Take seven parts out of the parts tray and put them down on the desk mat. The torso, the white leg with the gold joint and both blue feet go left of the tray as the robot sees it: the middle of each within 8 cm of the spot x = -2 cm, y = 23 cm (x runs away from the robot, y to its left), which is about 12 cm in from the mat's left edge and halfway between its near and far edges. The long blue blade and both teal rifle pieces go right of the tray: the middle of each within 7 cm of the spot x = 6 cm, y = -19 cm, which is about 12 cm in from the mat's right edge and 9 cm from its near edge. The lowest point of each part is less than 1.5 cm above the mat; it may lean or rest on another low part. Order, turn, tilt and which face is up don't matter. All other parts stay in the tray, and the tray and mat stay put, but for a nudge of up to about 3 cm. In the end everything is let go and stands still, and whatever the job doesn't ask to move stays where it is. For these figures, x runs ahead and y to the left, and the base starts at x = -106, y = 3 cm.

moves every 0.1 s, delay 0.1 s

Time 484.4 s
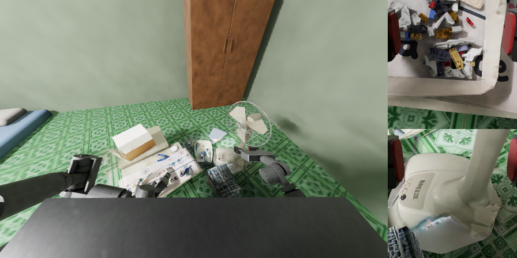C545 R607699390503568573600498498106e612633241 L437722330489582556571466562106e386612287 E500545

L498503499
L496501497
L494501496
L493500495
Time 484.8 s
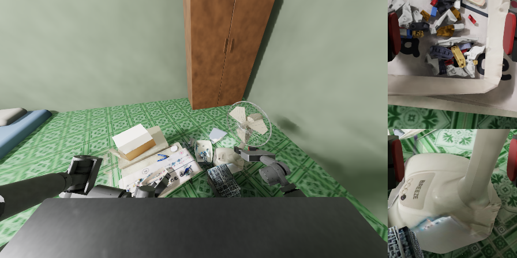C545 R607699390503568573600498498106e612633241 L436723329490582556571466562106e385612287 E500545

L492500494
L492500494
L492500495
L493500495
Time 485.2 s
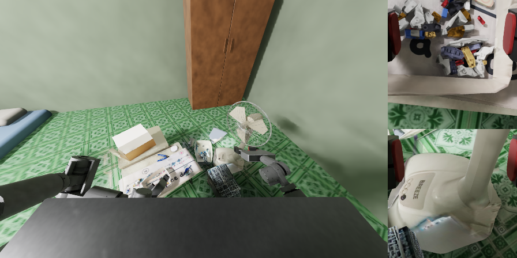C545 R607699390503568573600498498106e612633241 L434723327490582556571466562106e383612286 E500545

L494500495
L494500496
L494501497
L498500499
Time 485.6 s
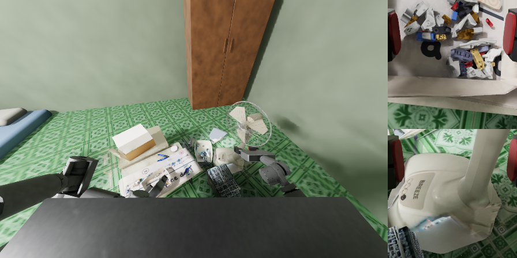C545 R607699390503568573600498498106e612633241 L431723325490582556571466562106e381612285 E500545

L502498501
L505495504
L507493507501500499500
L508492508e500500500
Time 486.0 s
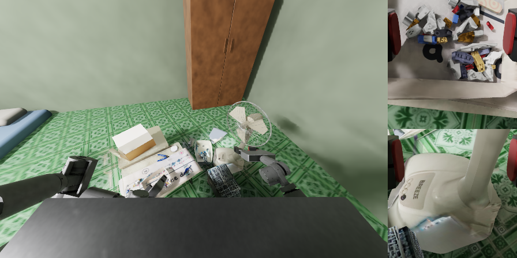C545 R607699390503568573600498498106e612633241 L431722326490582556570466562106e381611285 E500545

L505495505
L505497505501500499500
L506496508501500498500
L507496510501501497500
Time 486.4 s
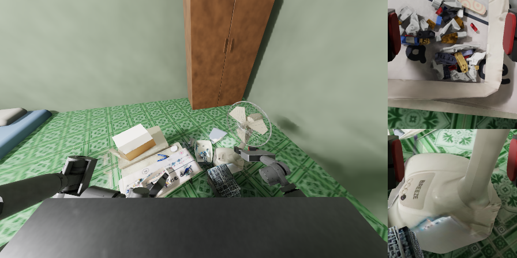C545 R607699390503568573600498498106e612633241 L434719328491581557570464562106e381611286 E500545

L507497510
L506497509500500498500
L506498507
L505500507501500499500
